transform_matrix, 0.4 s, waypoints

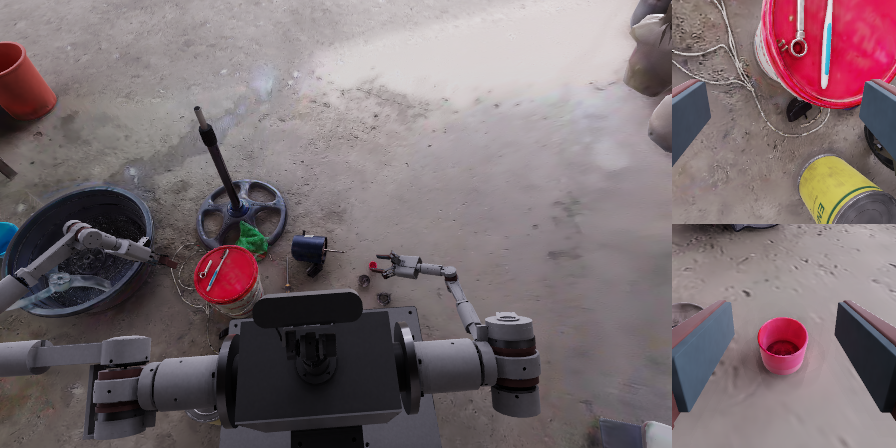R 537 -216 51, 39 78 -48, 90 -45 0, 58. L 421 497 396, 11 -32 -94, -31 -91 28, 77. Camera -132 -42 1502, 51 -1 -86, -6 -100 -2
right matrix: 0.212 0.895 0.392 0.537 0.433 -0.446 0.784 -0.216 0.876 0.004 -0.482 0.051; gripper: 0.058
left matrix: 0.946 -0.307 0.108 0.421 -0.259 -0.911 -0.321 0.497 0.197 0.276 -0.941 0.396; gripper: 0.077

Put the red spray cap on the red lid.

right matrix: 0.211 0.897 0.389 0.537 0.431 -0.443 0.786 -0.214 0.877 0.002 -0.480 0.029
left matrix: 0.946 -0.307 0.108 0.421 -0.258 -0.911 -0.321 0.497 0.197 0.276 -0.941 0.396; gripper: 0.078
